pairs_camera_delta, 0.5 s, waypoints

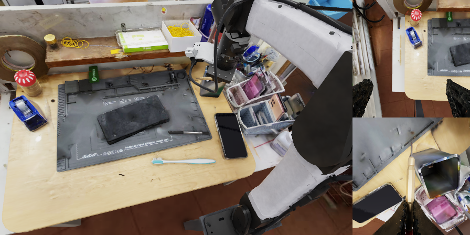R 123 -116 580, -2 32 95, 39 -87 31, 9. L -362 -22 233, -27 0 96, 95 -16 26, 94. Camera 565, 13 -49 -86

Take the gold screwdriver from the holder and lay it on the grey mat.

R: position x=-32 y=+23 z=+13 rotation rx=+6.1 ry=-7.1 rz=+28.2 grip=-9 | L: position x=+0 y=+0 z=+0
